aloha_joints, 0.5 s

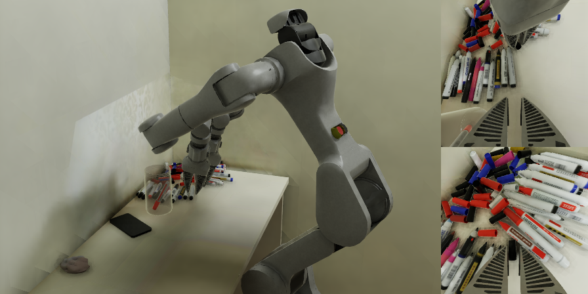R joints 31 -51 -122 -104 153 13 -47, 538 -222 6, 31 -2 -95, -54 -83 -16, 21. L joints -3 23 78 -103 -91 71 49, 454 -75 54, 33 -20 -92, -85 -49 -19, 25. Base. Camera -743 1300 894, 57 -74 -34, -79 -61 0
[-0.055, 0.393, 1.359, -1.798, -1.585, 1.239, 0.852, 0.21, 0.550, -0.894, -2.136, -1.808, 2.673, 0.233, -0.813, 0.18, 0.000, 0.000, 0.000]

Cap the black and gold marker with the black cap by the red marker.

[-0.055, 0.393, 1.359, -1.798, -1.585, 1.239, 0.852, 0.20, 0.565, -0.885, -2.151, -1.804, 2.683, 0.238, -0.804, 0.17, 0.000, 0.000, 0.000]
